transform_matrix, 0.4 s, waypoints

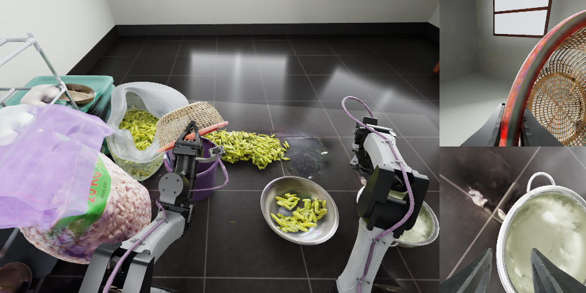R 420 -474 154, 3 -57 -82, -78 -53 34, 38. L 377 156 411, 84 -11 52, 52 -6 -85, 13. Camera -104 69 820, 70 2 -71, 2 -100 -1
right matrix: 0.626 -0.780 0.030 0.420 -0.628 -0.526 -0.573 -0.474 0.462 0.340 -0.819 0.154; gripper: 0.038
left matrix: -0.127 0.521 0.844 0.377 -0.992 -0.061 -0.111 0.156 -0.007 -0.851 0.524 0.411; gripper: 0.013

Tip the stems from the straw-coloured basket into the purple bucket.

right matrix: 0.626 -0.779 0.029 0.420 -0.629 -0.527 -0.572 -0.474 0.461 0.340 -0.820 0.153; gripper: 0.039
left matrix: -0.164 0.588 0.792 0.357 -0.985 -0.057 -0.162 0.149 -0.050 -0.807 0.589 0.413; gripper: 0.000
